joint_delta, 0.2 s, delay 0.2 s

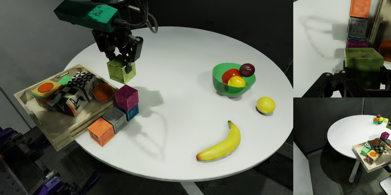R joints 19 4 -30 -137 3 141 -17, 489 -93 214, 0 -1 -100, -8 100 -1, 49. Camera 202 -407 492, 57 45 -69, 60 -80 -3

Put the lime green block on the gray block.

R502460497384475582569460
